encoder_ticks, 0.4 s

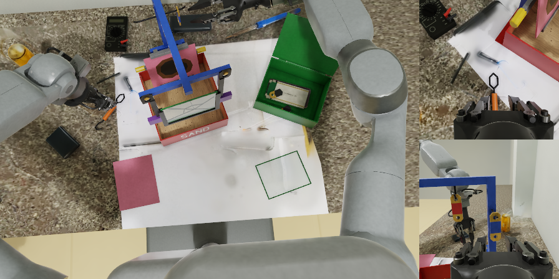R joints 20 70 -83 23 96 17 -88, 646 4 277, -10 96 -24, 99 10 -1, 36. L joints -41 -40 106 -87 -88 41 10, 508 275 69, 17 -18 -97, -64 -77 3, 35. Camera 129 1 1044, 24 -2 -97, -7 -100 0
2273,2847,1103,2315,3136,2239,1052,36,1577,1590,3248,1053,1048,2512,2164,35

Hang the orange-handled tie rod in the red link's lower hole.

2273,2847,1103,2315,3136,2239,1052,36,1558,1544,3313,1071,989,2498,2142,36
